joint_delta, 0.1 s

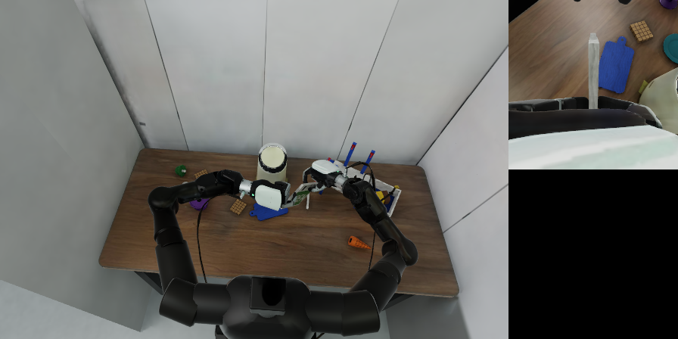R joints -44 -43 29 -6 -14 11 43, 479 -146 164, -29 47 -84, 78 62 8, 9, tips -41 141 166, -39 173 162, -32 123 99, -54 126 97, -74 129 93. L joints -71 38 -78 4 88 -4 45, 420 -67 227, 60 -63 -48, -67 -73 12, 36, tips 11 125 180, 13 183 175, 16 127 110, 35 129 106, 53 131 102. Camera -137 25 1165, 57 4 -82, 6 -100 0

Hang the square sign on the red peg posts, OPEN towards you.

R529477489388427595472491t500500500i500500500 L535532530447443537452509t500501500
